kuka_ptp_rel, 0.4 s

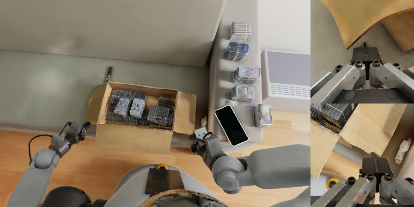R joints -157 -36 68 140 91 6 59, 283 -117 204, 50 23 -83, 43 -90 1, 0. L joints -81 48 144 -85 -27 -10 27, 329 397 39, 74 -35 -57, -43 -90 0, 0. Camera 116 33 1101, 31 3 -95, 10 -100 0

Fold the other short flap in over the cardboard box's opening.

R: PTP_REL {A1 -0.56, A2 -5.69, A3 -3.63, A4 -2.49, A5 0.34, A6 6.25, A7 0.41}
L: PTP_REL {A1 1.30, A2 -0.72, A3 -1.30, A4 -1.40, A5 -0.81, A6 0.69, A7 0.16}
